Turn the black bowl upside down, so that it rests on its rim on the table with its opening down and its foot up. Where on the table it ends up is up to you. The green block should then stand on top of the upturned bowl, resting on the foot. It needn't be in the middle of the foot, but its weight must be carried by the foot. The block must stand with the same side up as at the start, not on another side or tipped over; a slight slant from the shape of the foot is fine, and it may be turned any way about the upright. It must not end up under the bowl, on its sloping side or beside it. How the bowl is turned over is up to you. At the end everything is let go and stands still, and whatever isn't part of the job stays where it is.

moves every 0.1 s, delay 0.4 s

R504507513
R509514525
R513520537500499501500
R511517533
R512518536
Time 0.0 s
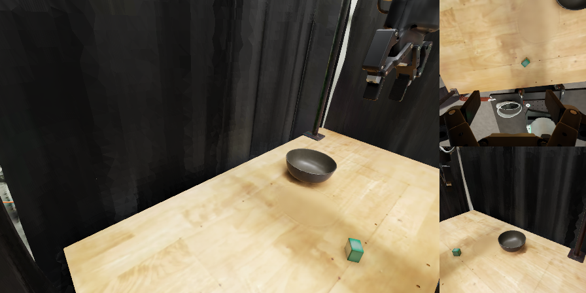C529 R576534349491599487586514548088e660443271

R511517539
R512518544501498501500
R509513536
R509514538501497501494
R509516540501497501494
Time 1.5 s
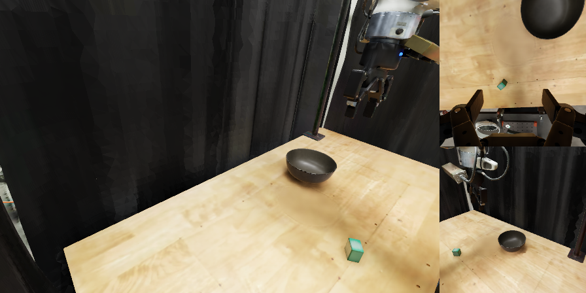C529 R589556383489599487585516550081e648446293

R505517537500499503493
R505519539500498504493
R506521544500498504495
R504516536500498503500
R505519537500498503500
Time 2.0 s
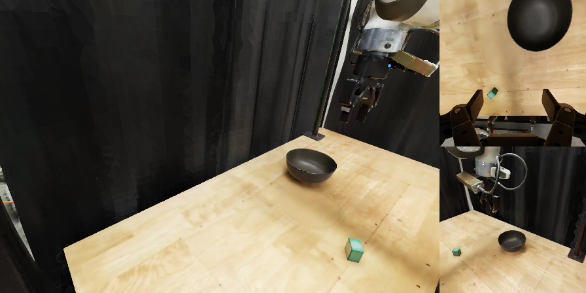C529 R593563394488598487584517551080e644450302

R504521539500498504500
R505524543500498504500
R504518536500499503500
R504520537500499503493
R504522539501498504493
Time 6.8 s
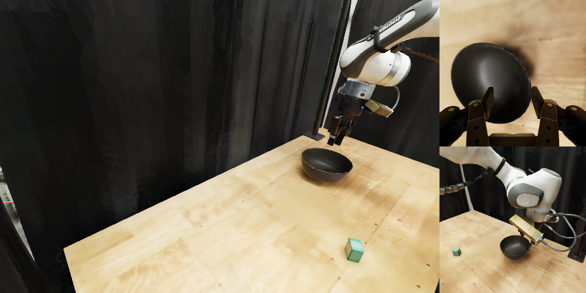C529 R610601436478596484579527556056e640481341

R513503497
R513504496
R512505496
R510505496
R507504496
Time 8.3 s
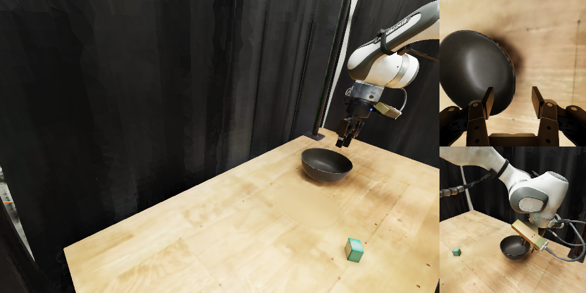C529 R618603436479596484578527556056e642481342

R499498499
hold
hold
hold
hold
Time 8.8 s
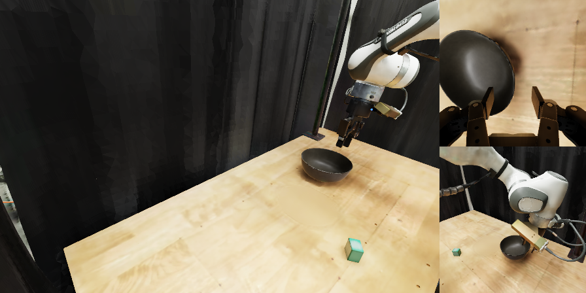C529 R618602436479596484578526556056e642481341

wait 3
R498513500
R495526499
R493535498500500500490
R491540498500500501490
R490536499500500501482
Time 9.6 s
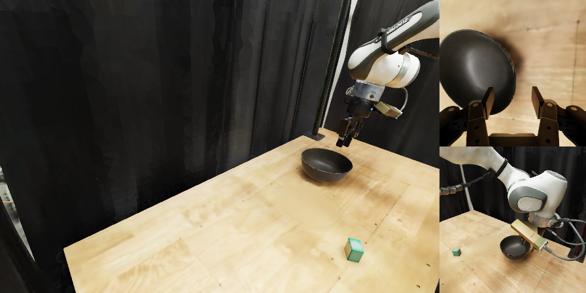C529 R618602436479597485578526556056e642481341

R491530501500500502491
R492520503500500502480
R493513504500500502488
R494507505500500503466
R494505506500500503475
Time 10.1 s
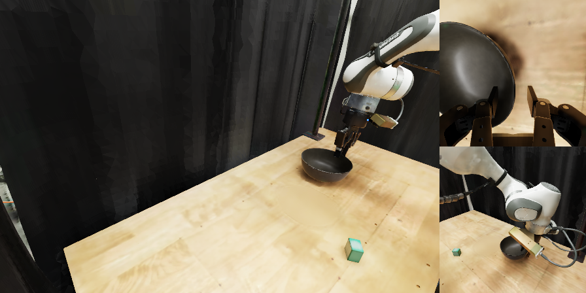C529 R616613433481597484579525557035e640484343

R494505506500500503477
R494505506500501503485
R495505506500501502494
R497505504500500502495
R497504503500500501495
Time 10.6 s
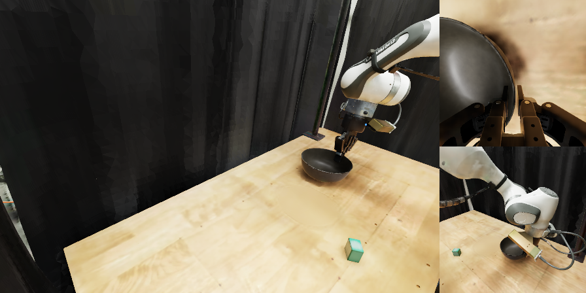C529 R616615433481597484578525557006e640486344

R498504502
R498503501
R499503500
R499502500
R502485495503503495495
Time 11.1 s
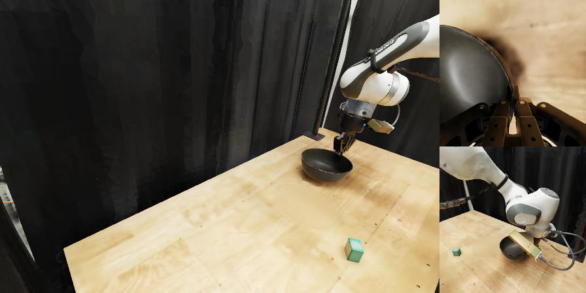C529 R615616434479597485578526557006e640486344

R505467491507505489495
R508458484511508483495
R512450473512510478495
R514450463512511476495
R516454456512511476495
R519458452512512477495
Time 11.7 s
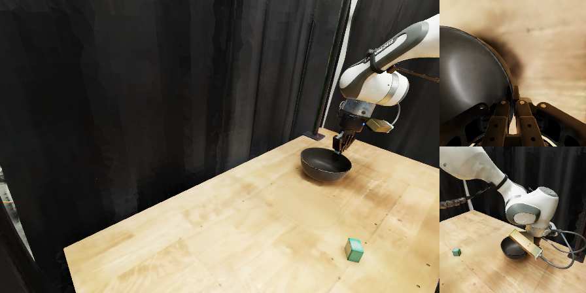C529 R615613436484598491581518556006e638484341

R521461450512512477495
R522462448512512477495
R521462447512512478495
R519463446512512479495
R519464446511512479495
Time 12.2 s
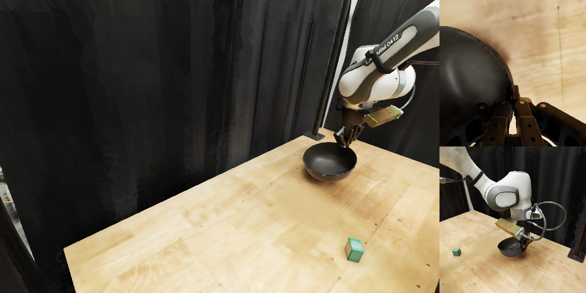C529 R619602428514599506587484547006e627471327

R519466444510512479495
R520468444509512478495
R520470445508512477495
R519471447508512477495
R519473450508511477495
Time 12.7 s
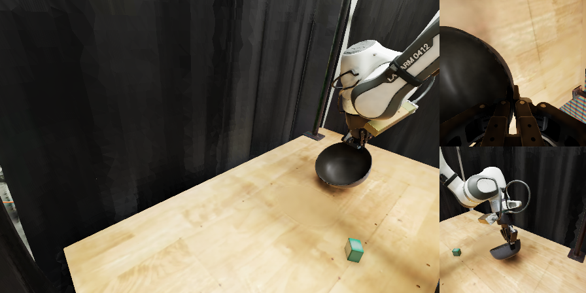C529 R624593413544588517582453532006e619464312

R519473452508511476495
R519475455508511475495
R519477458508510474495
R518479463508510473495
R516479467507509471495
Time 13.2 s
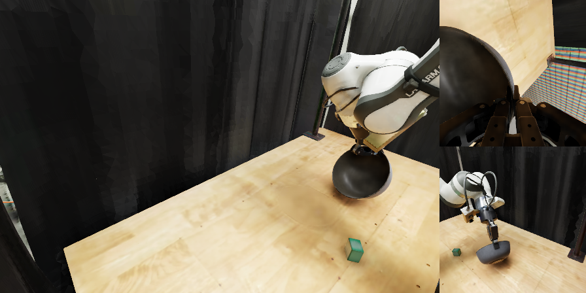C529 R627586395570570515568429518006e613463301

R513480471507509471495
R509481473506509471495
R505485475506510471495
R503487477505511471495
R501489481504511470495
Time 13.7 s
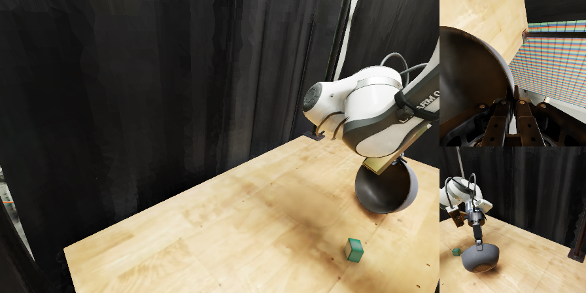C529 R631582380589545509545411508006e603468296

R499490484504510470495
R496492489504510470495
R494494492503510470495
R493494497503510472495
R492494502502509475495
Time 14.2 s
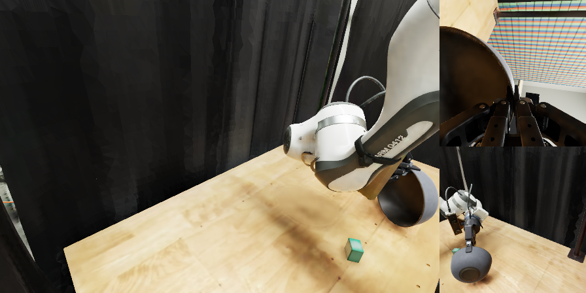C529 R631582370599514499514401504006e591485296

R492494504501509479495
R494496505501507486495
R496498505502505492495
R497499504502503496495
R499499503502502498495
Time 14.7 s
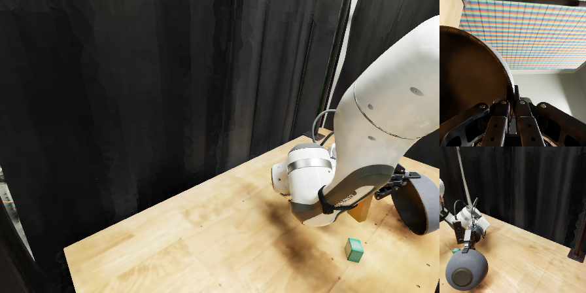C529 R629584367598483490483402504006e582506299

R500499502
R501498502503501500495
R502498502503501501495
R502498502503501501495
R502498502503501501495
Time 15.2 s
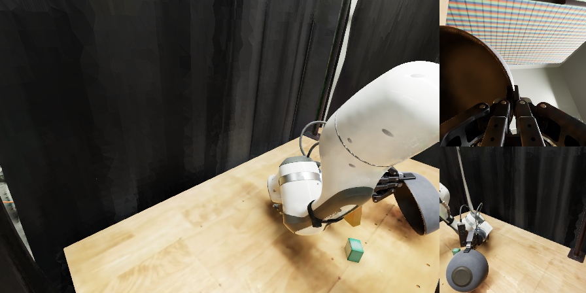C529 R628585368596474487475403505005e581516301

R502498502503501501495
R502498502503501501495
R502498501503501501495
R502498501
R502498501
R502498501
R498500501503501504514
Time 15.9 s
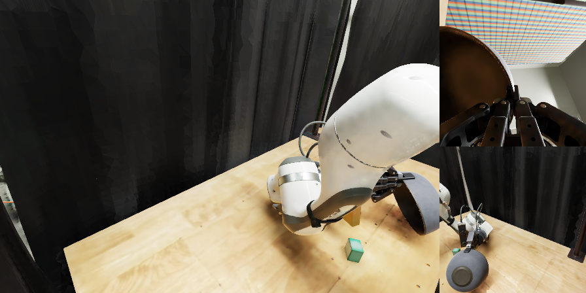C529 R628585368596474487475403505005e581517302

R494501501503501507506
R489503502505501514518
R484500503506501518509
R480502503507501524527
R478500502508501526518
R478503502508502527534
R481507500508502528526
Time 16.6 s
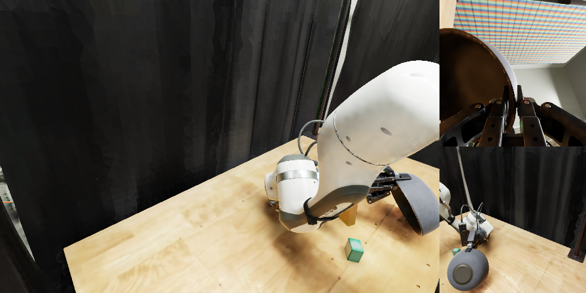C529 R625589369598483487484401505022e582514302

R487515497508503527535
R491521495507503525526
R496525493507503523530
R500528492506503521522
R502524491506503519514
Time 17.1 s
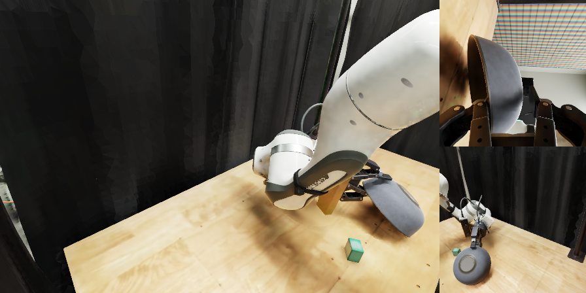C529 R615597372598518487518402500057e584505303

R502520490505503518505
R495508491505503514500
R489499492504503510500
R482493493503503508500
R479492494503502507500
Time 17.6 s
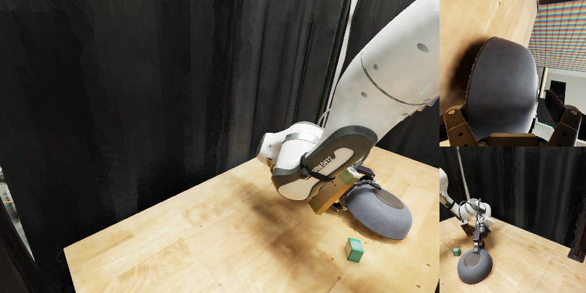C529 R613613373589544488544410496088e587498305

R480492496503502505500
R483492497503502505500
R486492498503502505500
R489492498503503505500
R490492498502503505500
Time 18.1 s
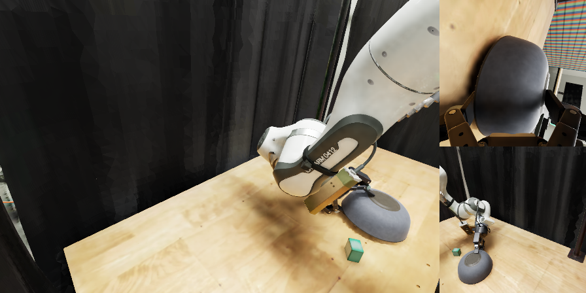C529 R607615372584553488552415494087e588495305

R491492498502503505500
R491492498502503505500
R493491498502502504500
R496491497502502503500
R499491496502502502500
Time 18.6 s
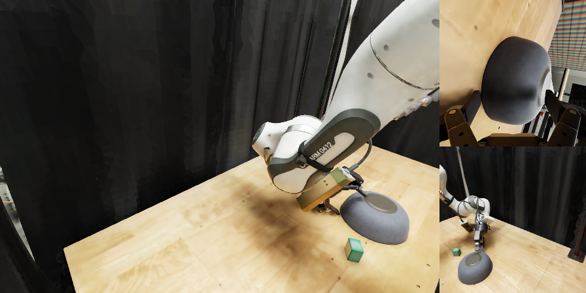C529 R602616373581557489556418493087e588494305

R500490496502502501500
R501490496502502501500
R501490496502502501500
R502491496
R504492495
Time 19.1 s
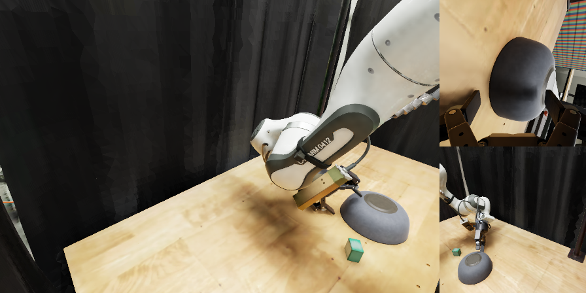C529 R599616373580559489559419493087e589493305

R505495496
R504497498
R503499500
R502501502
R501501503
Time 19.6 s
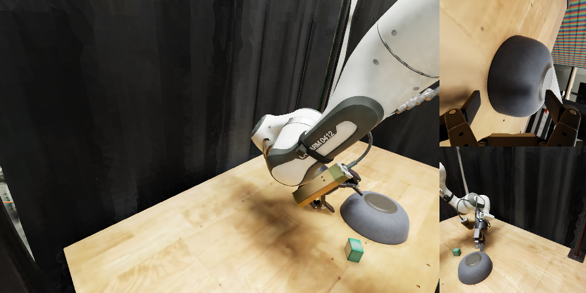C529 R599614372579561488560421490087e590491305

R500501503
R500500503
R500500502
hold
hold
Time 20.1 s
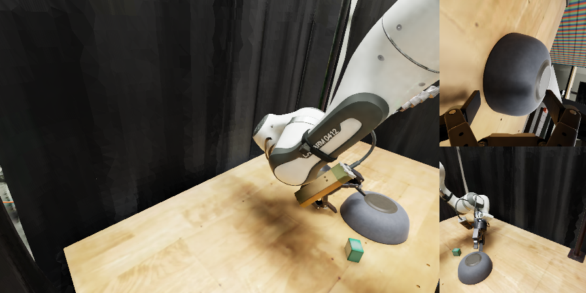C529 R600613372579560488560420490087e590490305

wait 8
R492490499502502507500
R485480497504503514500
R481472486505505521492
R481466472505507525492
R483469455504508527491
R485473443504508528500
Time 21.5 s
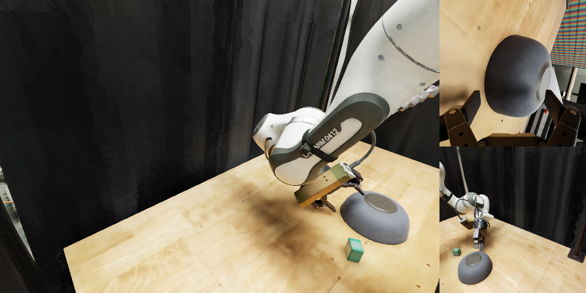C529 R598613374577563490562423489087e593486304

R488482435504507528494
R491488431504507527500
R497492444502506520500
R499496446502506520500
R498499451502506520500
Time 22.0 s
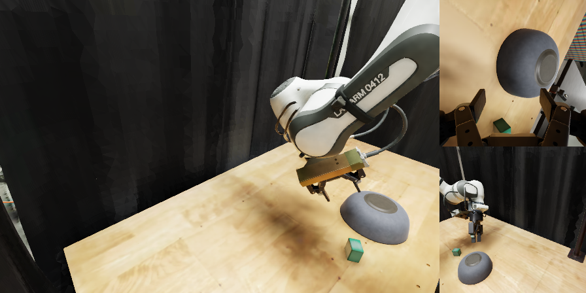C529 R589604367554584493582446479076e604469299

R499500458501505517500
R500502460501505517492
R499503465501505516492
R500504468501505515495
R500504471501505513500
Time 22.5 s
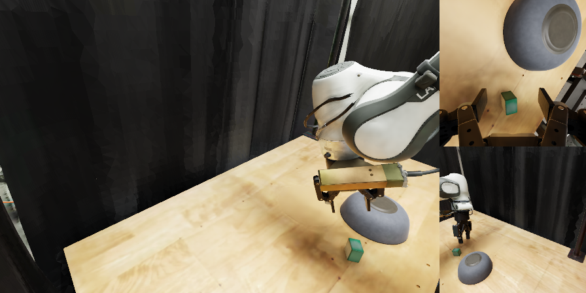C529 R587604352532595496591468473072e619456293

R500504475500504512500
R500505479500504511500
R500506482500503511500
R501507485500502511500
R503507487500501511500
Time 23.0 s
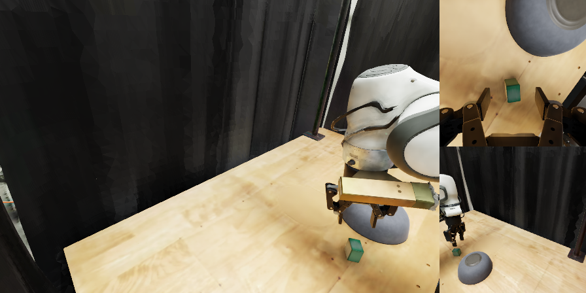C529 R586606345515599499594485468065e626452291

R505505490500501509500
R506502493500500506500
R506500494499500503500
R505499495
R504498495
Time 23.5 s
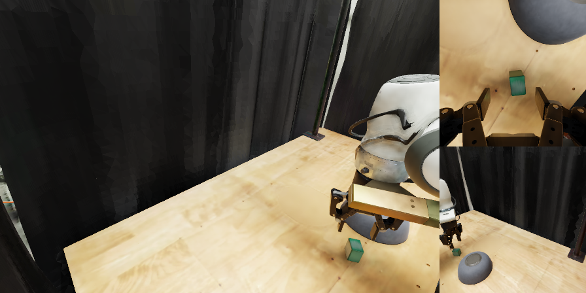C529 R584609341503600501593497464065e627451290

R504498495
R504498496
R503498497
R502499498
hold
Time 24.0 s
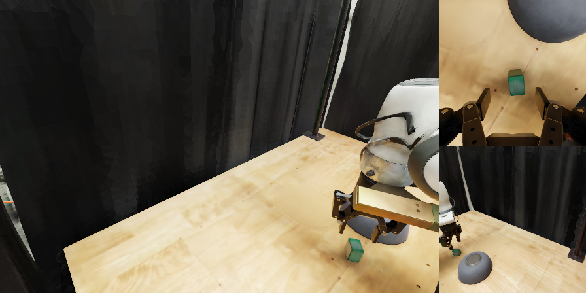C529 R585609340501600501593499464065e627451291

hold
hold
hold
hold
hold
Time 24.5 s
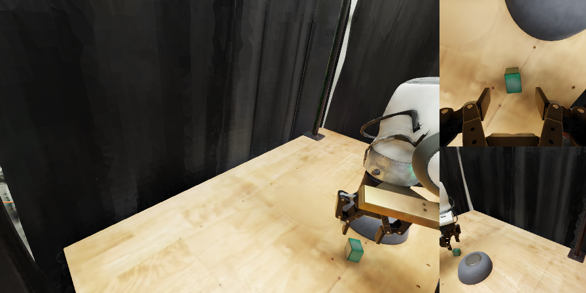C529 R586609339500600500593500464065e628451291

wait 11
R500514501500496500500
R500527501500493500500
R501534501500493499495
R501537503501494499495
R499530504500496499493
R497522505
R496512505500499500492
R496506505500499500494
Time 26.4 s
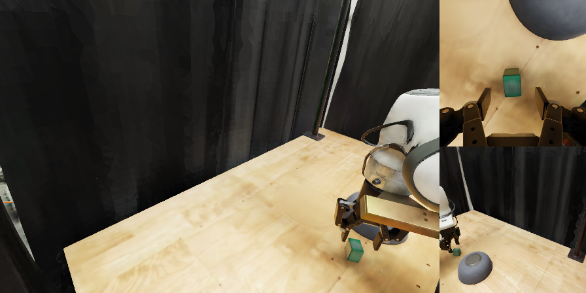C529 R587616338499600500595501469059e623454293

R496502504500499500460
R496500503500499500460
R496500502500499500460
R497500502500499500461
R498500501500499500470
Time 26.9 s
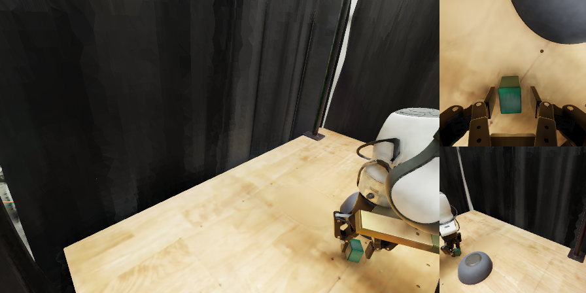C529 R587622339501600500595500470048e617458297

R499500500500499500471
R499500500500500500471
R500500500500500500471
hold
hold
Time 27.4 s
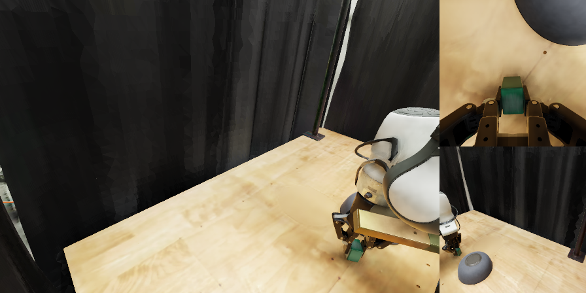C529 R586621339500600501596500471029e617458297

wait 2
R504478503
R507456506
R517439514
R524430517
R532439515497503503490
R536453512497503503490
R536465511497503502490
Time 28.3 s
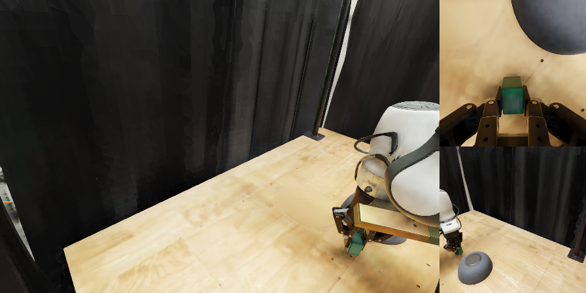C529 R588615345502600503596498473029e622455295

R526478504498502502490
R526486508498502501490
R528491513
R533493519
R528494517
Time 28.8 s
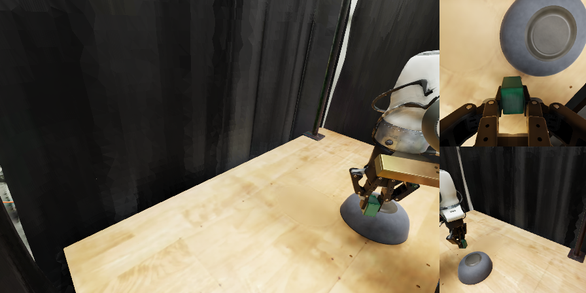C529 R599598356501600502596500472029e641447292

R524498517
R520502514
R518506513
R517508513
R513508511
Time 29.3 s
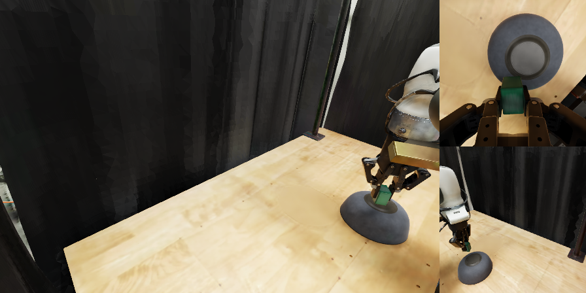C529 R608597363500600502596500471029e645447293

R510509509
R506509506
R505510505
R504511505
R504511505
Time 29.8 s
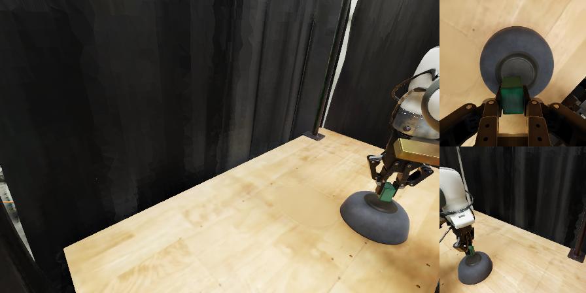C529 R614599367500600500596500471029e643447295

R504511505
R503508505
R502505504
R501503504
R500501503
